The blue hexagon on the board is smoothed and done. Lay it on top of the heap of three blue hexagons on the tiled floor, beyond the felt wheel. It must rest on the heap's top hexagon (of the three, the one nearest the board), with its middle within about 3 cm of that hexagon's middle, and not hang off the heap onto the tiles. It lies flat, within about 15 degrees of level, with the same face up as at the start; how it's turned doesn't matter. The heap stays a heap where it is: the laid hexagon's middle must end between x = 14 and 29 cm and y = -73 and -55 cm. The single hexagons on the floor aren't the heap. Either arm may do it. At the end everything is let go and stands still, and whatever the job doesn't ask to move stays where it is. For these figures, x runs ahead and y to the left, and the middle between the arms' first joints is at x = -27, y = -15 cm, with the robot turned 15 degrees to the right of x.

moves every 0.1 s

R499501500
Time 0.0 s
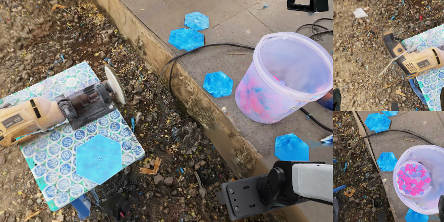C567 R573566333489589545597501524099 L409565285492589546598498521098

R495503502500497499500
R489507504500494497500
R481511507500491495500
R472515509500487493500
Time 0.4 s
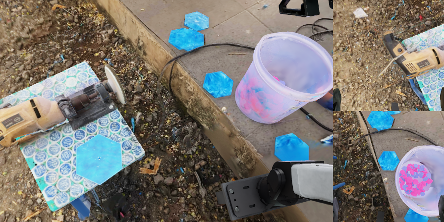C567 R569568333488590543596499529099 L409565285492589546598498521098

R467518511501484492500
R461521511502482490500
R456523510503479488500
R449525507505477487500
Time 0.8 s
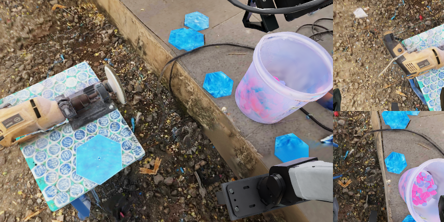C567 R555576334487591538586491550099 L409565285492589546598498521098

R445528503506475486500
R441530497508473486500
R437530492509472486500
R435531485511471486500
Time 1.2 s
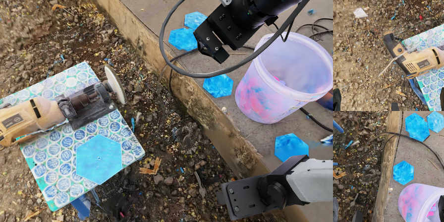C567 R535587329488592537564479574099 L409565285492589546598498521098

R434531479513470486500
R436531471514470487500
R439530464515470488500
R443529458517470489500
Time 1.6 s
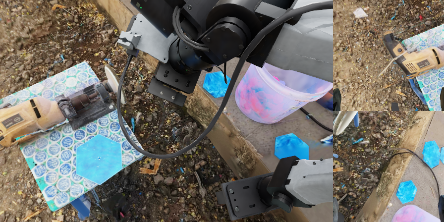C567 R514599315486590541529464589099 L409565285492589546598498521098

R448529452518470490500
R454528448518471492500
R461525446518472493500
R468523446518473495500
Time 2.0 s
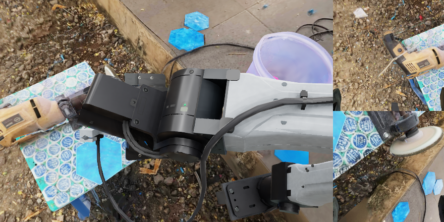C567 R499610295480586547493451587099 L409565285492589546598498521098

R474521446518474497500
R481519448518476498500
R485516451517477499500
R490513456516480500500
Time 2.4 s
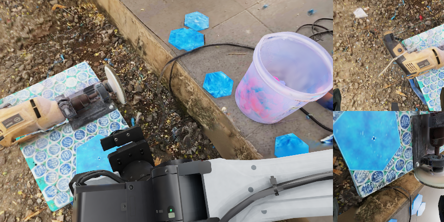C567 R494617275468580551466440573099 L409565285492589546598498521098

R493511461515482501500
R496509467513485502500
R498507474511488502500
R499504483509491502500
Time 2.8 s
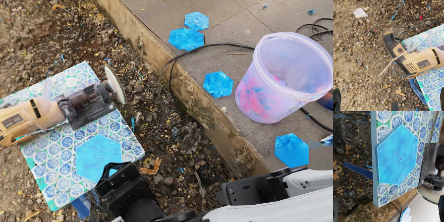C567 R493621263459575551454434559099 L409565285492589546598498521098

R499502491508495502500
R499500497506498501500
R499499501505499501500
R500499502504500500500
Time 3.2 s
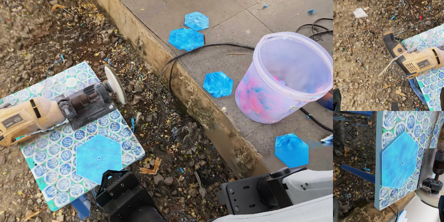C567 R493622261456573552453432556099 L409565285492589546598498521098

R500499502504500500500
R500499502504500500500
R500499502504500500500
R500500501503500500500
